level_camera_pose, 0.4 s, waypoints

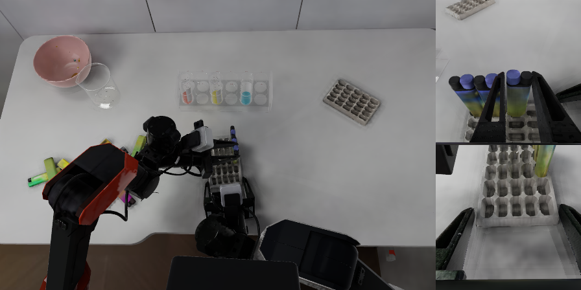R -17 854 269, -11 36 93, 99 1 11, 77. L 1 794 328, 97 19 13, 12 7 -99, 22. Camera 868, -4 92 40, 100 4 0
R496713317489536593599501511077 L500699332597519513512507401022

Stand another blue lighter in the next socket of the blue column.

R496714317489537592599500512066 L500699332597519512511507401035
